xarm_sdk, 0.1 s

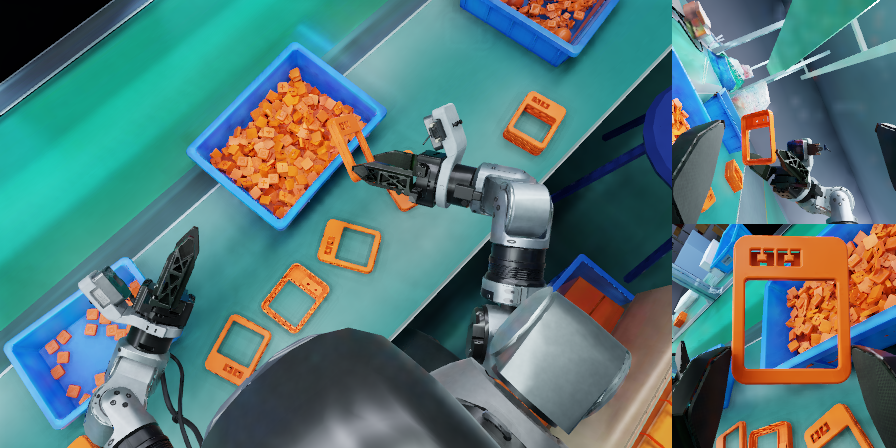R 260 -226 143, 86 43 -28, 9 -66 -74, 63. L 320 4 186, 37 -88 31, -43 13 89, 81. Camera 92 -10 776, 21 -20 -96, -68 -74 0
right.set_servo_cartesian([260.1, -225.7, 143.0, -110.5, -37.4, -50.8])
right.set_gripper_position(654)
left.set_servo_cartesian([320.3, 3.8, 185.9, 70.9, -19.2, 29.4])
left.set_gripper_position(842)

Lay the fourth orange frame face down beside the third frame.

right.set_servo_cartesian([275.8, -151.0, 168.3, -99.6, -31.6, -40.9])
right.set_gripper_position(546)
left.set_servo_cartesian([322.3, 1.0, 191.6, 69.8, -18.4, 29.6])
left.set_gripper_position(850)
